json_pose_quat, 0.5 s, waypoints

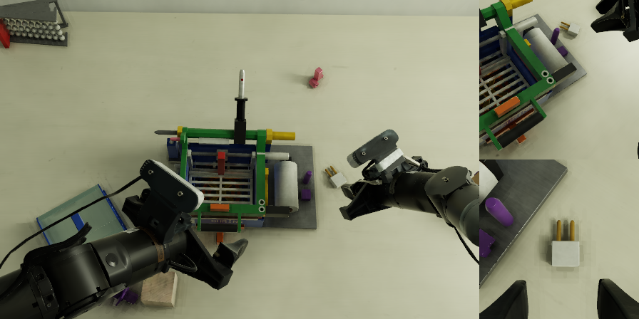R 320 -231 69, 41 32 -85, 58 -81 -3, 44. L 192 19 226, 46 -56 -69, -62 -76 20, 99. Camera 3 2 849, 42 -3 -91, 0 -100 4
{"right": {"position": [0.320, -0.231, 0.069], "rotation": [0.096, -0.918, -0.289, -0.254], "gripper": 0.044}, "left": {"position": [0.192, 0.019, 0.226], "rotation": [0.219, 0.878, -0.272, 0.329], "gripper": 0.099}}

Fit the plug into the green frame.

{"right": {"position": [0.321, -0.233, 0.066], "rotation": [0.091, -0.919, -0.288, -0.253], "gripper": 0.045}, "left": {"position": [0.192, 0.020, 0.226], "rotation": [0.219, 0.877, -0.273, 0.329]}}
